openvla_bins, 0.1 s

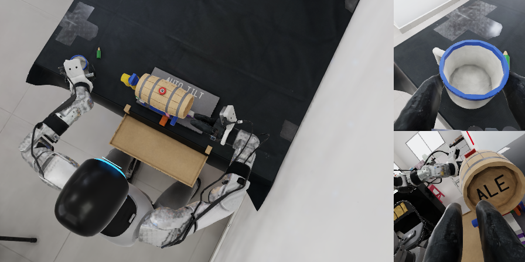R -4 -34 1097, -90 -42 14, 39 -62 68, 15. L -384 -210 1218, -24 -72 65, 96 -27 6, 58. Camera 1220, 0 -19 -98

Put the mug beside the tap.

128 128 128 128 128 128 49 128 128 128 128 128 128 53
